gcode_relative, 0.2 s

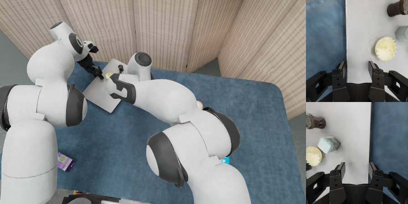R 632 190 42, 12 36 -92, -34 -86 -38, 46. L 676 366 32, -13 -35 -93, -33 -87 37, 44. Camera 153 -42 897, 43 7 -90, 17 -99 0

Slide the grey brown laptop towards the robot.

T1 G91 G1 X-17.8 Y-12.1 Z6.8 A0.0 B0.0 C-4.3 S45.9
T2 G91 G1 X-8.8 Y-14.4 Z10.4 A0.0 B0.1 C-4.0 S44.2
